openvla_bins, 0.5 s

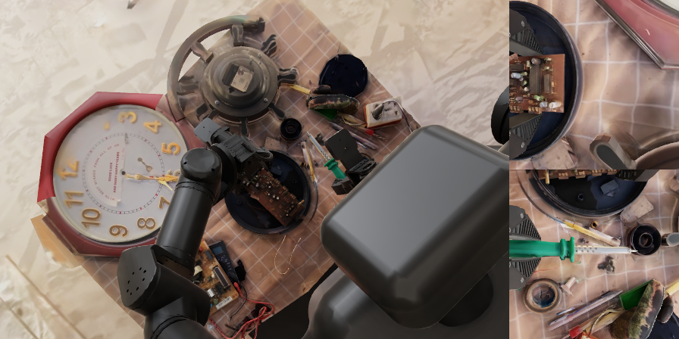R 213 26 1118, -10 0 99, 81 -58 9, 21. L 1 21 1176, 19 33 93, 69 -71 11, 72. Camera 1185, 0 -16 -99

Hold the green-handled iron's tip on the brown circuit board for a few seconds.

138 138 106 99 137 64 0 128 128 128 128 128 128 107
